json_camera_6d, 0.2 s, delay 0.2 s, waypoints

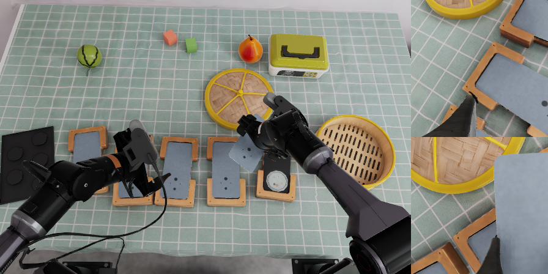R 132 5 819, -12 8 99, 79 61 5, 73. L -116 47 727, 48 -11 87, 49 86 -16, 95. Camera 872, 1 -40 -91
{"right": {"position": [0.132, 0.005, 0.819], "rotation": [0.604, -0.786, 0.131, 0.789, 0.613, 0.045], "gripper": 0.073}, "left": {"position": [-0.116, 0.047, 0.727], "rotation": [0.731, -0.502, -0.464, 0.486, 0.859, -0.163], "gripper": 0.095}}

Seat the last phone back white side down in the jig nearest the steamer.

{"right": {"position": [0.192, 0.047, 0.851], "rotation": [0.205, -0.979, 0.021, 0.977, 0.203, -0.065], "gripper": 0.062}, "left": {"position": [-0.149, 0.105, 0.746], "rotation": [0.590, -0.762, -0.267, 0.730, 0.645, -0.227], "gripper": 0.095}}
